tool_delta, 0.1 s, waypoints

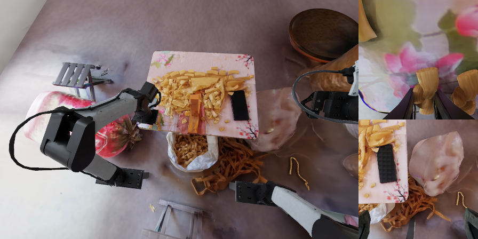R 382 408 176, 7 87 48, 99 -1 -12, 98. L -184 714 240, -1 100 -2, 98 0 -18, 22. Camera 731, -5 94 33, 100 5 0

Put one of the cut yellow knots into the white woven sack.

R500500500 L500500499501500500493
